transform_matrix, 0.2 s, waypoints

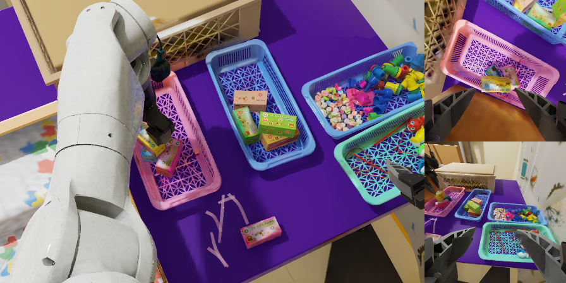R 262 -209 173, 81 12 -58, 15 -99 1, 79. L 495 172 92, -1 -4 -100, -88 -47 3, 76. Camera 66 187 869, 42 -14 -90, -33 -94 -1
right matrix: 0.573 0.151 0.806 0.262 0.096 -0.989 0.117 -0.209 0.814 0.010 -0.581 0.173; gripper: 0.079
left matrix: 0.471 -0.882 -0.007 0.495 -0.882 -0.470 -0.042 0.172 0.034 0.026 -0.999 0.092; gripper: 0.076

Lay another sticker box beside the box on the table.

left matrix: 0.464 -0.886 0.001 0.495 -0.885 -0.463 -0.049 0.170 0.044 0.022 -0.999 0.078
